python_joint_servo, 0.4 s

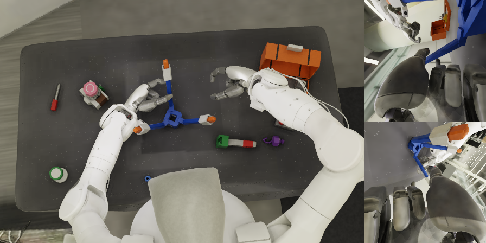R joints 121 -39 -57 88 -23 1 3, 513 -124 181, -19 67 -72, -93 12 35, 55, tips -54 -65 199, -50 -129 198, -23 -77 97, -4 -81 91, 15 -88 82. L joints 41 -22 41 55 -57 18 9, 547 25 94, -2 -100 -2, 89 -1 -45, 33, tips -46 76 198, -43 118 197, -21 75 100, -1 76 94, 18 83 84. Camera 75 26 1538, 24 -2 -97, -10 -100 0
right.servo_j([2.115, -0.684, -0.993, 1.542, -0.407, 0.014, 0.050])
right.gripper.move(0.055)
right.move_thumb(-0.054, -0.065, 0.199)
right.move_index(-0.050, -0.129, 0.198)
right.move_middle(-0.023, -0.077, 0.097)
right.move_ring(-0.004, -0.081, 0.091)
right.move_little(0.015, -0.088, 0.082)
left.servo_j([0.717, -0.381, 0.717, 0.963, -0.996, 0.308, 0.160])
left.gripper.move(0.033)
left.move_thumb(-0.046, 0.076, 0.198)
left.move_index(-0.043, 0.118, 0.197)
left.move_middle(-0.021, 0.075, 0.100)
left.move_ring(-0.001, 0.076, 0.094)
left.move_little(0.018, 0.083, 0.084)

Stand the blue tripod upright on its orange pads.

right.servo_j([2.180, -0.704, -1.040, 1.646, -0.467, -0.035, -0.009])
right.gripper.move(0.057)
right.move_index(-0.050, -0.128, 0.198)
left.gripper.move(0.036)
left.move_thumb(-0.046, 0.077, 0.198)
